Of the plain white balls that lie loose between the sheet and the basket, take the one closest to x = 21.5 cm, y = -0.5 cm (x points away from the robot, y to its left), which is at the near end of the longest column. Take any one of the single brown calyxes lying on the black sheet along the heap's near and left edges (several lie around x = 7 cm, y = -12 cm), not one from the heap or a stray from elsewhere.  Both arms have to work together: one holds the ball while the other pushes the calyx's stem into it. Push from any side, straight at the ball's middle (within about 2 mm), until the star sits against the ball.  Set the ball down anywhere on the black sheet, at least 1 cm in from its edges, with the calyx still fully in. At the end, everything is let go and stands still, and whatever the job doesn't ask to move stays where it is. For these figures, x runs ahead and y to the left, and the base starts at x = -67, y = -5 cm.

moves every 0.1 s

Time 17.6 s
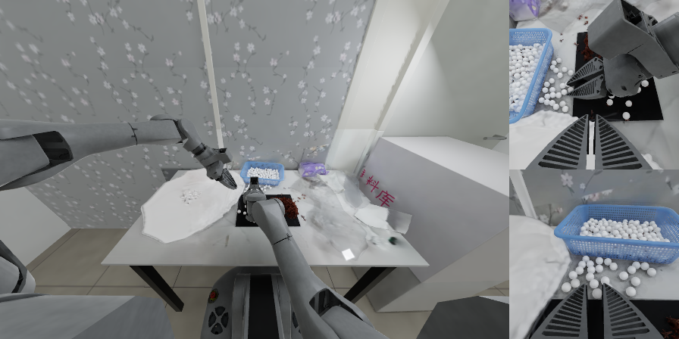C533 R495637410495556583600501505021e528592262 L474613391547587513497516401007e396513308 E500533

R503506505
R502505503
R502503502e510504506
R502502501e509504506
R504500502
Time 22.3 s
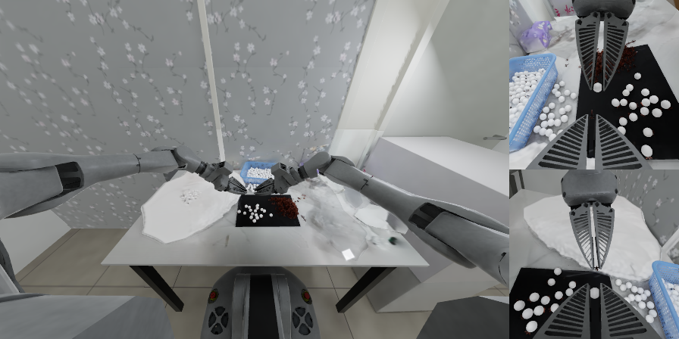C533 R499620391423562519504476597013e598574297 L487624394570569519500526403007e396527308 E500533

R503495502502492498500 L516508498
R502497503 L515504497
L508503498
R502502500 L502503499
R502502499 L499503500
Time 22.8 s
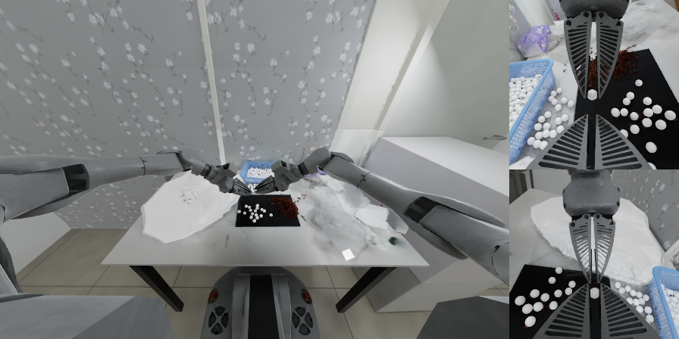C533 R500619392423562516500475597013e597573299 L492624394571568519500526404007e397528309 E500533

R501501499 L499503500
L499503500
L499502500
hold
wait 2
L502499499
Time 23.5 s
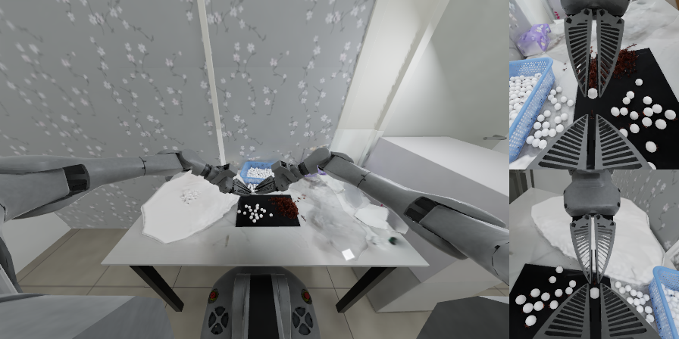C533 R500619392423562516499474597013e597573299 L492625394571568519501526403007e397528309 E500533

L506496499
L508494499
L508493500
L505495501
L502496501
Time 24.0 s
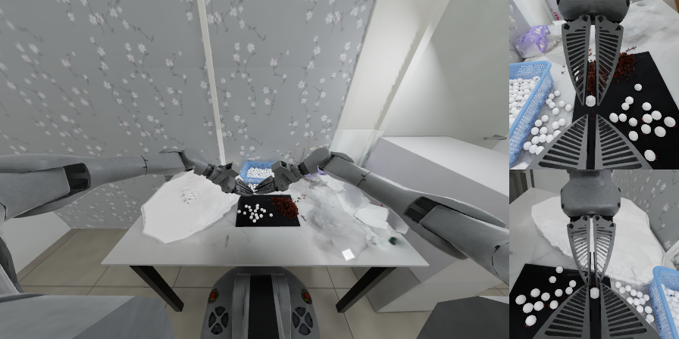C533 R500619392423562516499474597013e597573299 L495624393571568519501526403007e397528309 E500533

L500497502
L500497502
L500497502
L500497501
L500497501
L500498501
hold
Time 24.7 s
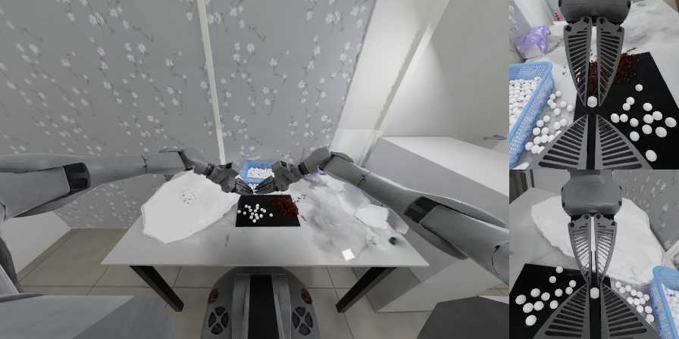C533 R500619392423562516499474597013e597573299 L495624393571568519501526403007e397528309 E500533

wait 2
L502498500
L504498499
L505498499
L504498499
L504497500
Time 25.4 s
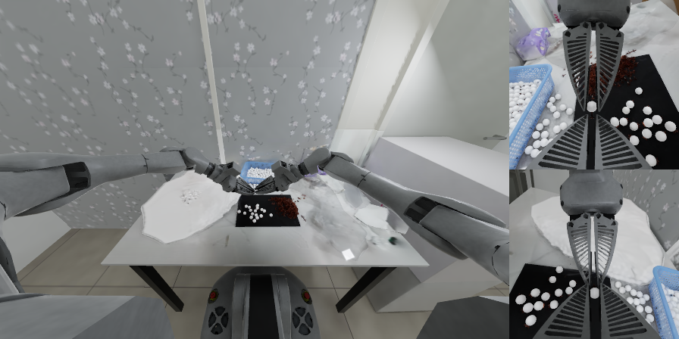C533 R500619392423562516499474597013e597573299 L496623393571568519500526403007e397527309 E500533

L504498500
L504498500
L504498499
L504498500
L503498500
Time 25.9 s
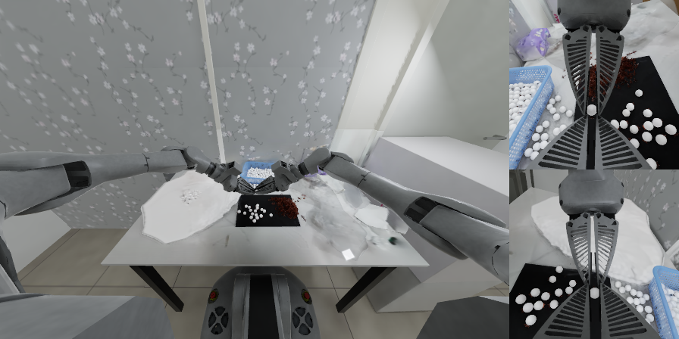C533 R500619392423562516499474597013e597573299 L497622393570568519501526403007e398527309 E500533

L503498500
L502499500
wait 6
L501499500500500500508
L501499500500500500508
L501499500500501500506
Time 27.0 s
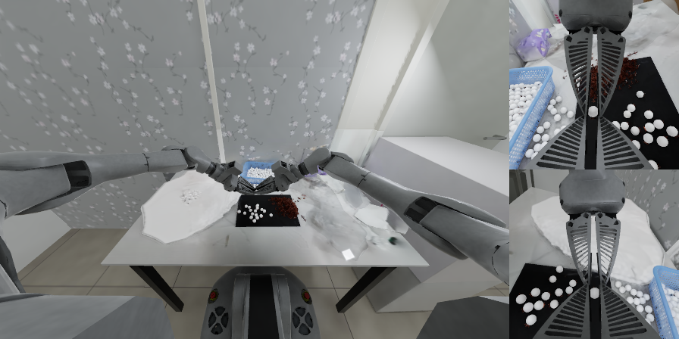C533 R500619392424562516499475597013e597573299 L498622393570568519501526403013e398527309 E500533

hold
hold
hold
L494503499
L487507500
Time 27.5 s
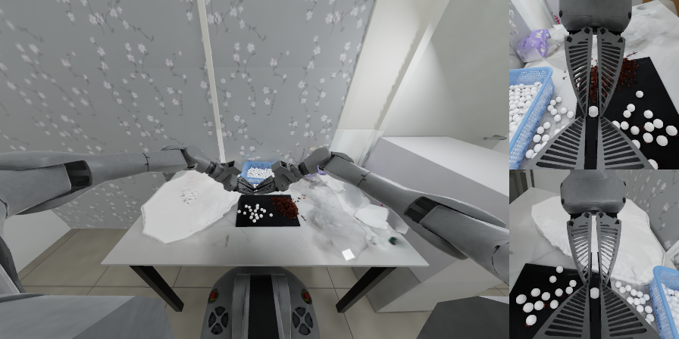C533 R500619392424562516499475597013e597573299 L497621393571568519500526403014e397527309 E500533

R501503502499502501500 L476502500
R501505502497504503500 L468495500
R501509502495507504500 L466487501
R501512502493509505500 L467482502
R501515501492510506500 L470482501
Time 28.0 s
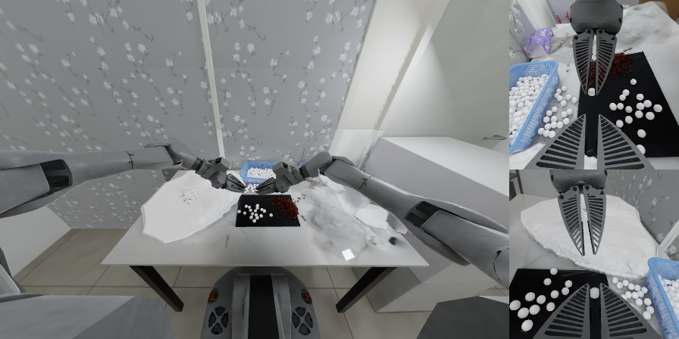C533 R501621394422559520511481598013e597575297 L484616393571568518500526403014e393524305 E500533

R502518502491512507500 L473482500
R502520502490513507500 L483490501
R502521502489513507500 L493497501e497503496
R501522501491510506500 L497500500e498504497
R501524499493508505500 L495509496
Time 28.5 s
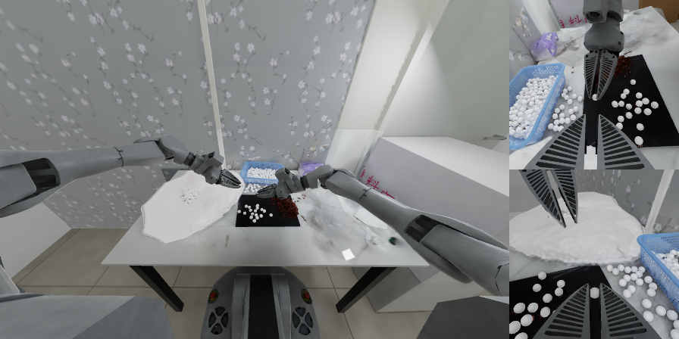C533 R502630397421554528532497595013e595580292 L479611393572567519500527404014e391523302 E500533

R500522498496504503500 L495508498
R499521497 L495506499
R498516498 L497503500
R499513497 L498502500
R499508497
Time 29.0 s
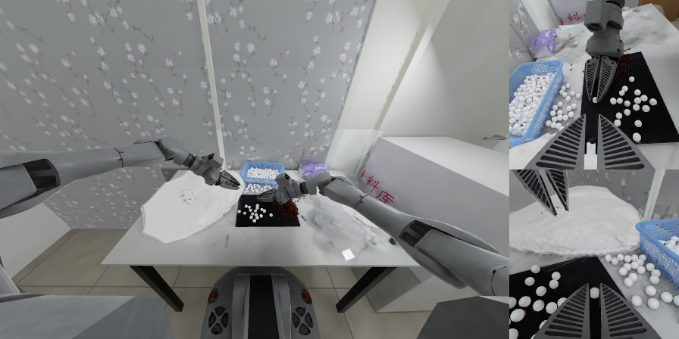C533 R502636397420553529534500594013e593583291 L478612393571568518500526403014e391523302 E500533

R499505496
R499504496
R499503496
R499503497
R499503497
R499503497
R499502498
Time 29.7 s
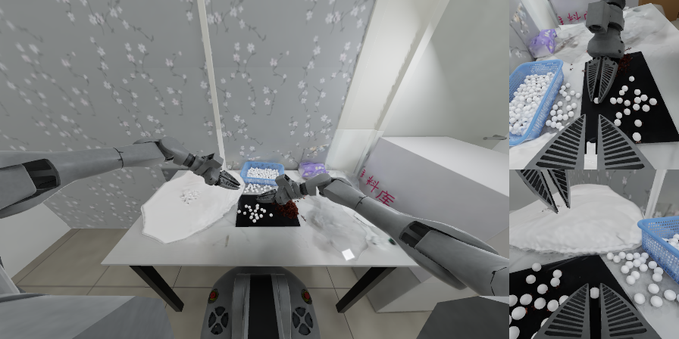C533 R502637397420553529534500594013e592583290 L478613393571568518500526403014e391523302 E500533

hold
hold
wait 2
R500500500500500500513
R500500500500500500513
R500500500500500500508
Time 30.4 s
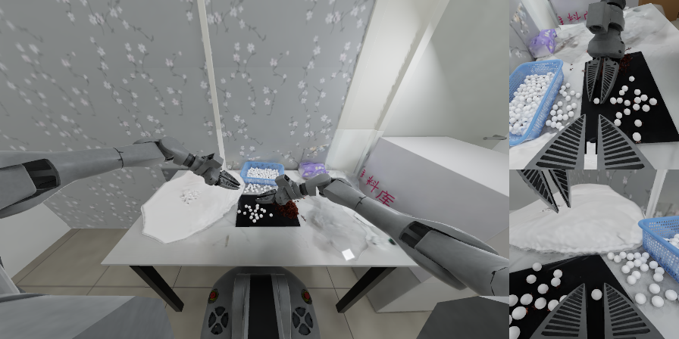C533 R502638396420553529534500594023e592583290 L478613393571568518500526403014e391523302 E500533

hold
hold
hold
R505492498
R511484496
R517474496
